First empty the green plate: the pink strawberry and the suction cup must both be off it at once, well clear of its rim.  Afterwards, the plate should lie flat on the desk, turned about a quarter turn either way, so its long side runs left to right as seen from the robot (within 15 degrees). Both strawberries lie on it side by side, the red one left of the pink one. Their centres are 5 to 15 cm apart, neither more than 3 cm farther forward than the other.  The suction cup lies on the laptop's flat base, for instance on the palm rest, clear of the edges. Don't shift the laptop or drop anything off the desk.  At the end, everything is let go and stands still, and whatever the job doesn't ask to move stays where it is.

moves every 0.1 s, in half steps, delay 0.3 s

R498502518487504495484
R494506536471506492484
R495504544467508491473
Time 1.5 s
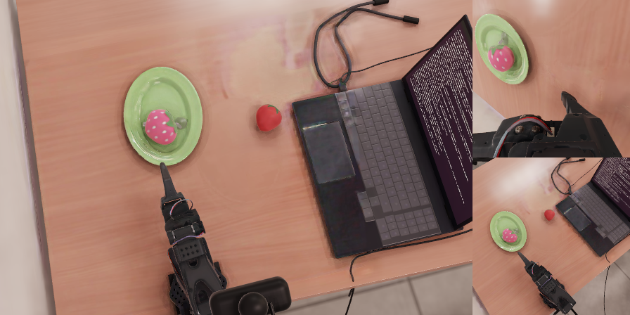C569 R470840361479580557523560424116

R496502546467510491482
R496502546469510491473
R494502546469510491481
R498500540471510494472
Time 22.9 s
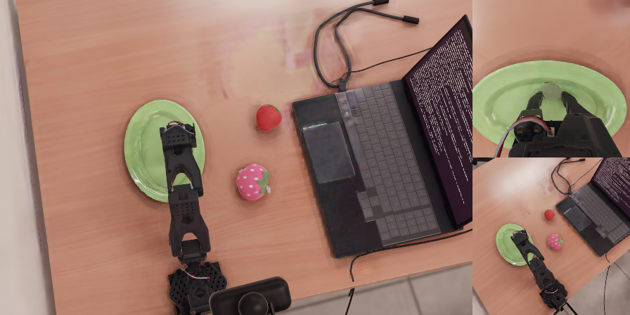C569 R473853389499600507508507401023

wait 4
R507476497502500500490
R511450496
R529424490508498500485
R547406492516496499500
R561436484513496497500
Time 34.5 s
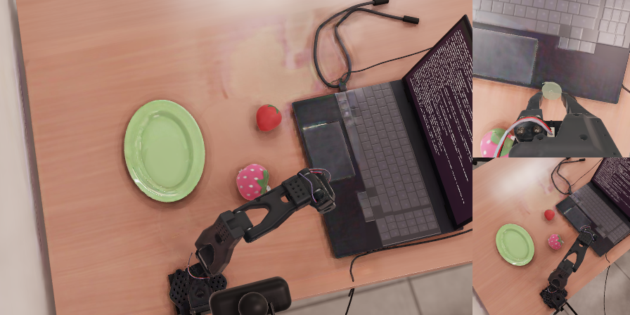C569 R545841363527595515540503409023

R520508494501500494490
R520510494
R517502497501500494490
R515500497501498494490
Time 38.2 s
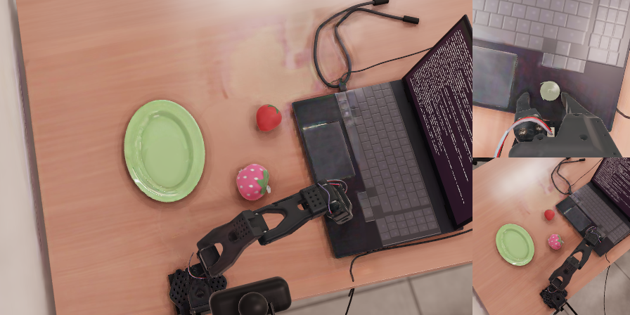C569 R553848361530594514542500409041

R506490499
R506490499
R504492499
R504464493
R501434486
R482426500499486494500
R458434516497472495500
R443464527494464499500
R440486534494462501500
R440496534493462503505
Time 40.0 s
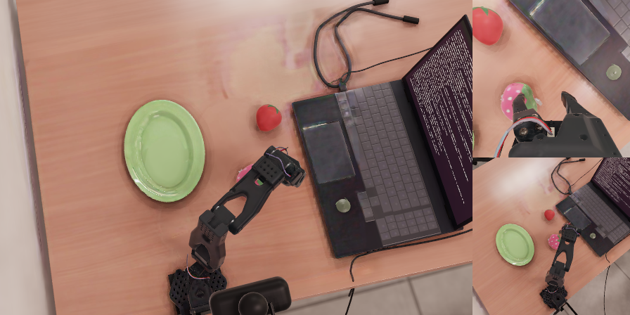C569 R524836373516597517586495449047

R441492535496462501505
R441496537498462500505
R441496537498462500500
R465496521498478500500
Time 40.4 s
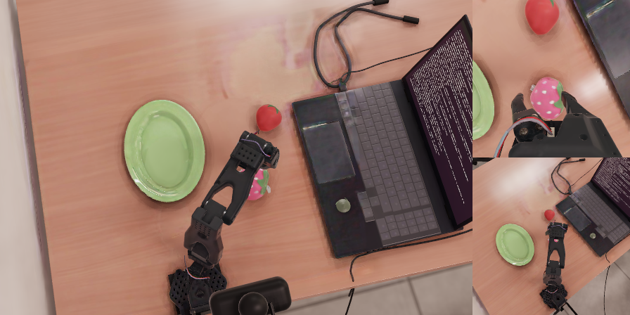C569 R511836380509598515597496474049

R464500523500482500500
R451508530500476500500
R446508531500474500500
R458508524500482500500
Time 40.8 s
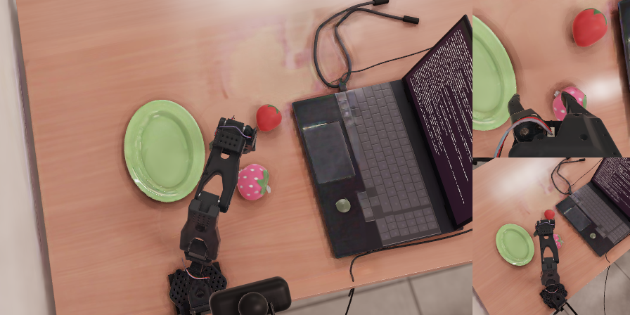C569 R500837386504599513600496496053

R467510520502488500500
R474508517502492500500
R478506516502494500500
R483502513504496501500
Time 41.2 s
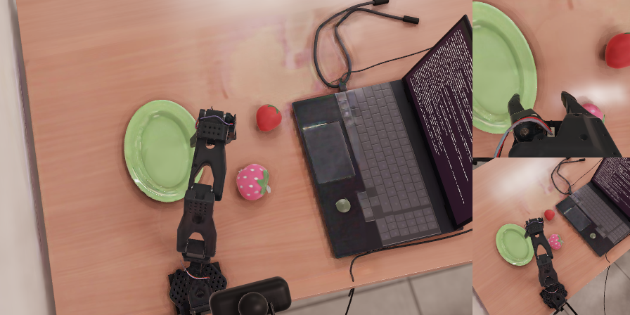C569 R490840391501599511599497512053

R486500509504496501500
R487498512
R487500512504496501500
R488498510504496501500
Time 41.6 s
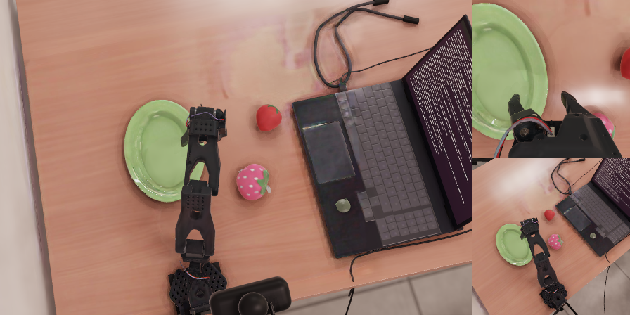C569 R486843393501600510599498516053

R488498510504496501500
R492498507
R497496503
R499492504
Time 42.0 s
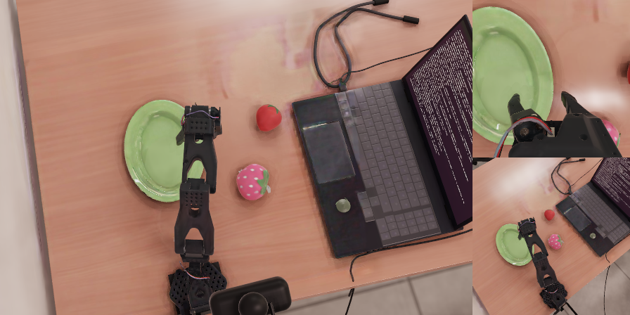C569 R484844394500599510598498518053

R499492504
R499494504
R499494504
R499492504
R499492504
R500494502
R500494502
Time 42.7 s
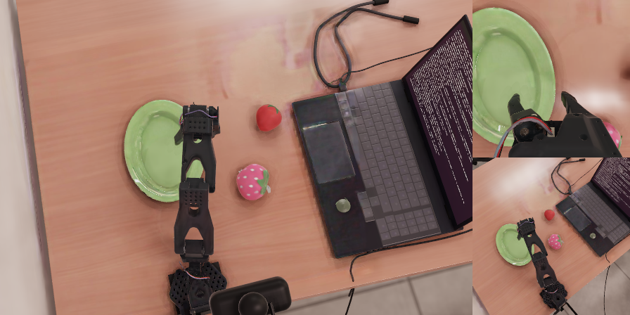C569 R483845395500599510598498519053

R499492504
R499492504
R499492504
R499492504
R499492504
R500494502
R500494502
R499492504
R499492504
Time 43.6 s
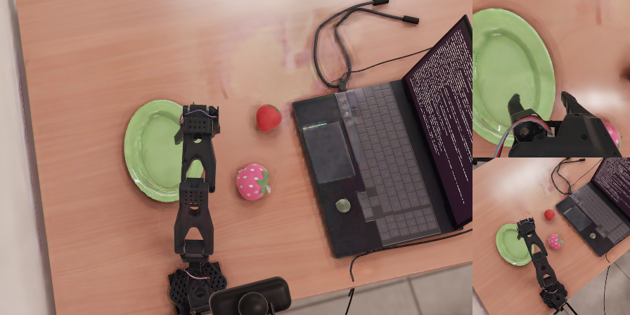C569 R483845395500599510598498519053

R499492506
R499492504
R499492504
R499494504
R499492504
R499492504
R499494504
R500508502500500500500
R500522502496500501500
R499526504496500501500
R499524506498500500500
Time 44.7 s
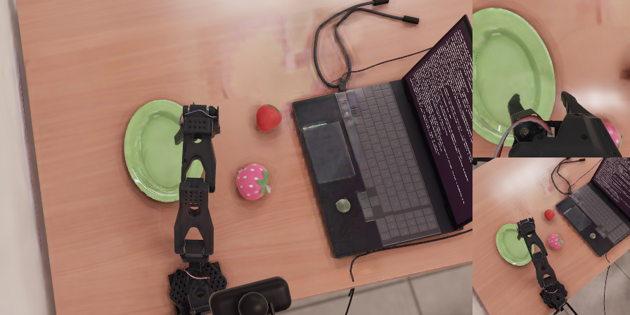C569 R483845395500600510598498519053

R499514506500502500500
R499510506500502500500
R498500508502500500495
R499494506504500501495
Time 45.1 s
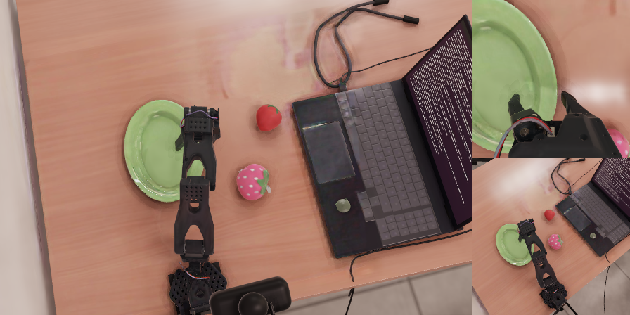C569 R483852394500600502598500519053

R499492506504500499492
R499492506504500499492
R499492506506498499492
R499494504504500499492
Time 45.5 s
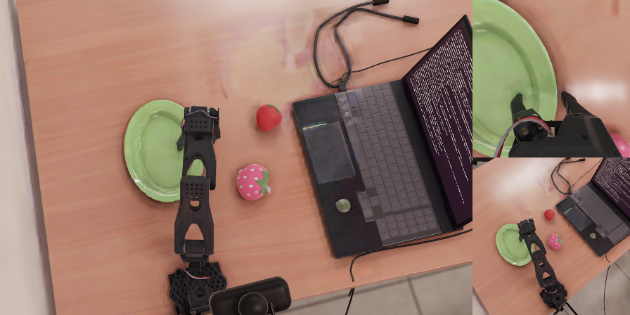C569 R483853394500600502598500518048

R499494504502500500492
R501492504504500501492
R501496504502500500492
R499494504502500500492
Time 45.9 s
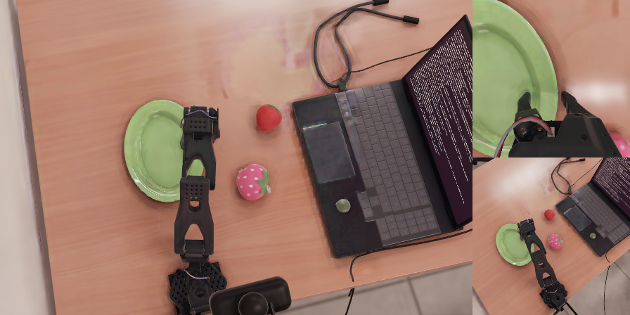C569 R483853394500600503598500518038

R502496502502500500492
R502496502502500500492
R502496502504500501492
R502496502504500501495
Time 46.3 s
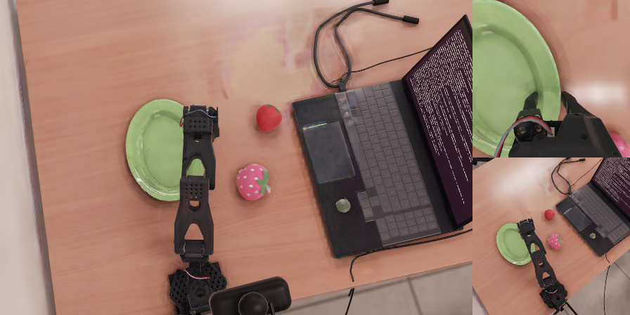C569 R483852395500600504598499519029

R502496502502500500506
R502496492498516500500
R502496480496532501500
R503496476498536500500
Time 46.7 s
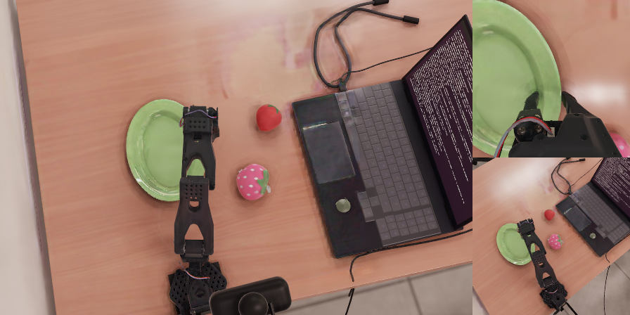C569 R483852395500600504598499519028

R503498476500536500500
R501498476502536500500
R500498473502536500500
R498498473500538500500
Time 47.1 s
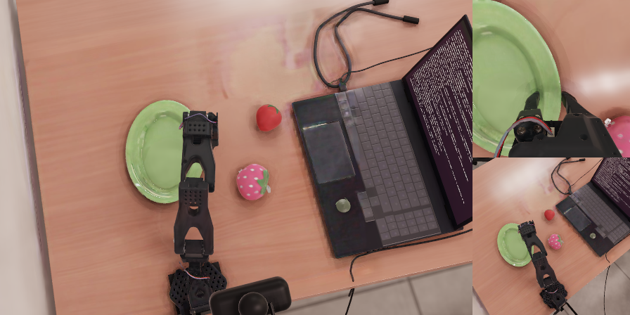C569 R483852391500600501600500501028

R495498474500536500500
R495500476500536500500
R493500474500536500500
R491500476500536500506
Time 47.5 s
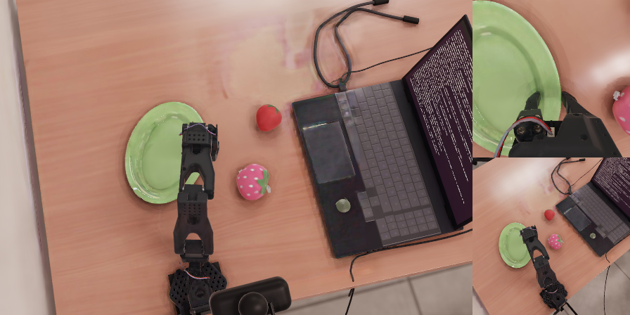C569 R483852385500600502595501469027

R489500475500536500500
R487500475500536500500
R487500477498536500500
R486500479498534500500
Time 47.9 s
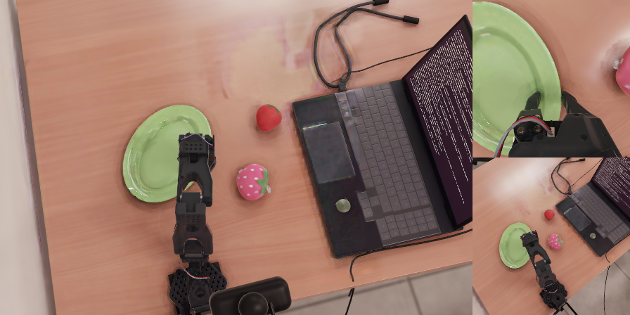C569 R481852381500600502584501446026

R484500478500534500500
R484500478500536500500
R484500480500536500500
R482502480498536500500
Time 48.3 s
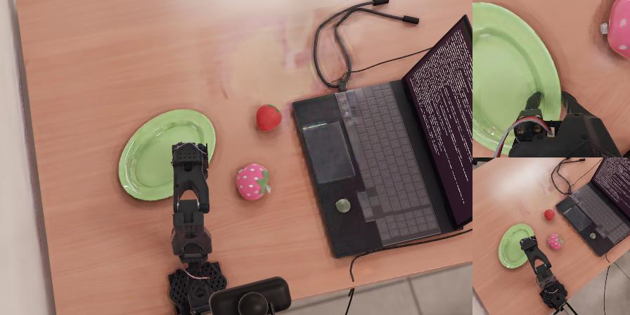C569 R478852376500600502564502423026

R481502482498534500500
R490502488498518500500
R490502490498516500500
R486500489498522500500
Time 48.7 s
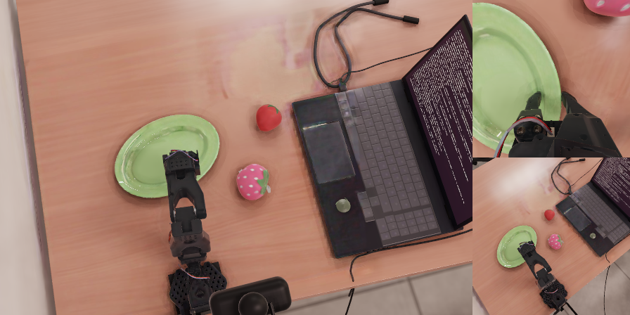C569 R474852373499600503540503408026

R488502487498522500500
R494502491500512500500
R493502492498512500500
R488502491498518500500
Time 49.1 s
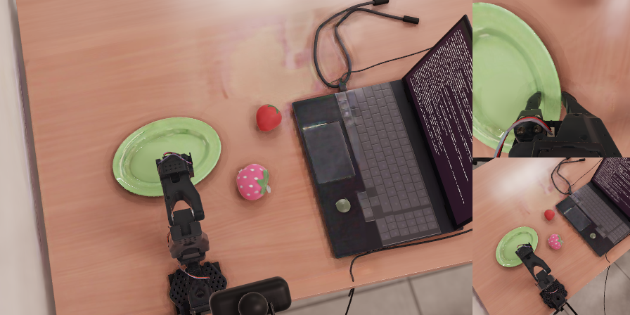C569 R472852371499600503525503403025

R486500491498520500500
R493502492498512500525
R499502496498502500525
R498498500502500500518
